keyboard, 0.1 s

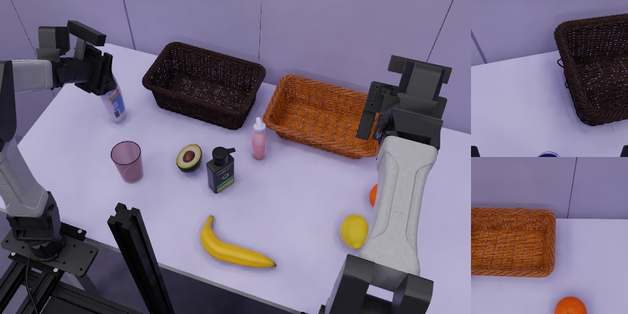R 283 695 548, 24 65 72, 95 0 -32, 74. L -324 855 844, 45 58 68, 83 0 -55, 32. Camera 982, 0 81 59, 100 1 0

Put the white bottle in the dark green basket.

L> r12 w1 x32
